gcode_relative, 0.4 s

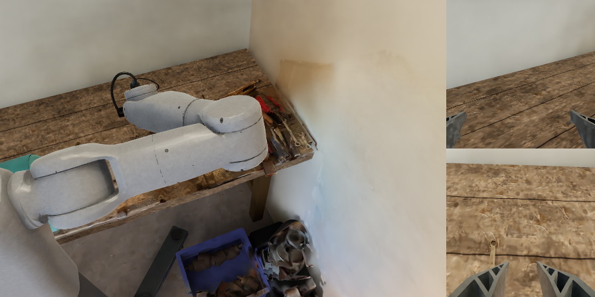R 420 -346 124, 74 0 -68, 2 -100 2, 21. L 260 499 221, 84 -48 -26, -50 -87 -1, 83. Camera -357 -321 846, 57 -22 -79, -37 -93 0

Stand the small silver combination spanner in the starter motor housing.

T1 G91 G1 X6.5 Y25.0 Z-75.4 A-1.3 B0.7 C-13.0 S22.3
